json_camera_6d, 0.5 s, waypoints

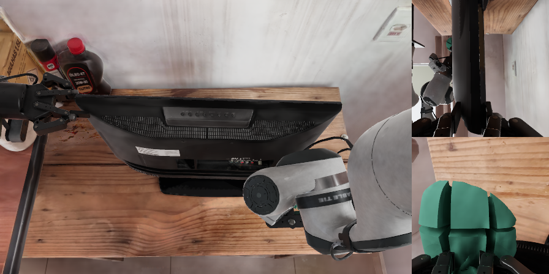R 257 114 847, 47 5 88, -88 15 46, 30. L -258 -67 678, 98 5 20, -3 -93 37, 37. Camera 975, 0 -40 -92
{"right": {"position": [0.257, 0.114, 0.847], "rotation": [0.112, 0.987, -0.116, -0.877, 0.153, 0.456], "gripper": 0.030}, "left": {"position": [-0.258, -0.067, 0.678], "rotation": [-0.207, 0.367, 0.907, -0.028, -0.929, 0.370], "gripper": 0.037}}

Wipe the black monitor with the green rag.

{"right": {"position": [0.163, 0.135, 0.860], "rotation": [0.076, 0.993, -0.086, -0.943, 0.099, 0.318], "gripper": 0.000}, "left": {"position": [-0.258, -0.067, 0.678], "rotation": [-0.207, 0.367, 0.907, -0.027, -0.929, 0.370], "gripper": 0.000}}
